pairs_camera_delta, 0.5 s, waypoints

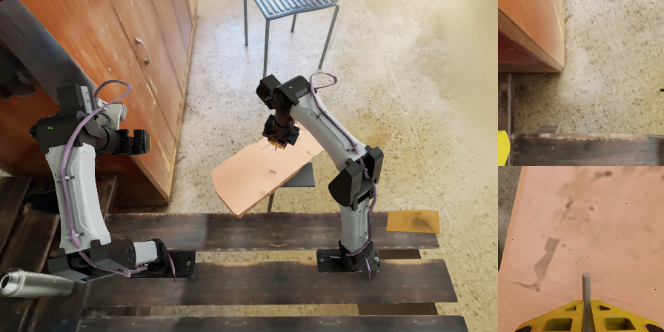R 92 -70 832, -3 42 91, 90 42 -16, 3. L -335 -58 715, 1 2 100, 100 -5 -1, 94. Camera 749, -1 -47 -88

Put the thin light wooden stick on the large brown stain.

R: position x=+80 y=-63 z=+34 rotation rx=+4.0 ry=-14.9 rz=-36.6 grip=-3
